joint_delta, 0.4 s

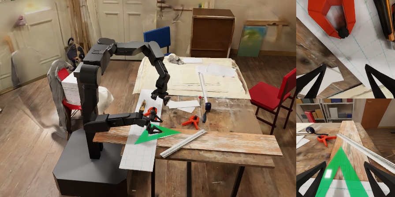R joints 4 4 -1 -106 -6 1 33, 444 -217 88, 94 3 -35, 3 -100 -2, 99. L joints 79 -24 -111 79 38 -57 -37, 419 125 49, -3 1 -100, -80 60 3, 99. Camera 502 -1548 1223, -9 82 -56, 99 11 0

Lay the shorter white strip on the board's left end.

R498502498499497501504500 L525553511385135414870501
